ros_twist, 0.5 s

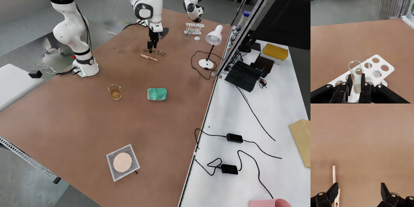R 428 -221 169, 0 0 -100, -2 -100 0, 79. L 584 614 140, 15 81 -57, 98 -19 -1, 20. Camera 825 -1092 760, -20 55 -81, 90 43 7

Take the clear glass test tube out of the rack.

right_twist: {linear: {x: 0.015, y: -0.033, z: 0.033}, angular: {x: 0.00, y: -0.02, z: -0.01}}
right_gripper: {position: 0.089}
left_twist: {linear: {x: 0.002, y: 0.001, z: -0.002}, angular: {x: 0.00, y: 0.00, z: 0.00}}
left_gripper: {position: 0.000}
